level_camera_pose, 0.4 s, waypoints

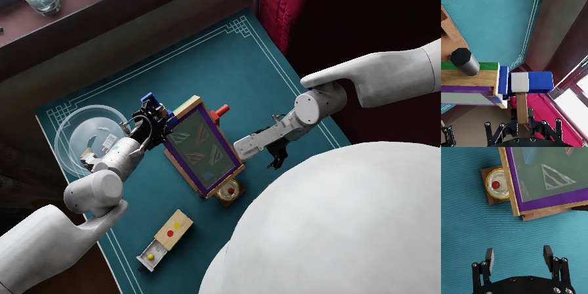R 114 772 196, -30 94 -14, -50 -3 86, 70. L -138 656 254, 28 59 76, -52 -57 63, 14. Camera 916, 0 97 26, 100 0 0
R528693299470594486450497586070 L465664314528559576448443563014

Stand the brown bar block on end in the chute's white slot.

R528693299470594486450497587071 L465664314528559576448443563029
